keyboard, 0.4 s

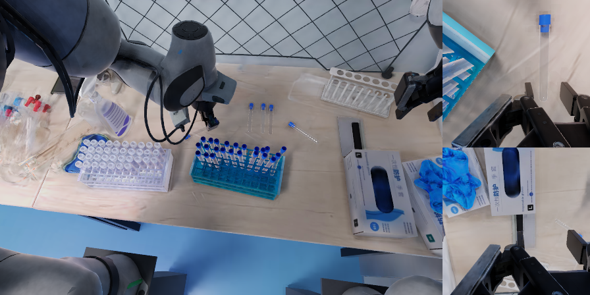R 342 420 261, 0 100 0, -99 0 11, 54. L -82 682 413, -1 100 -1, -43 0 90, 38. Camera 718, -5 90 43, 100 6 0

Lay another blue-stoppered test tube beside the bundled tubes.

L> f10 x1
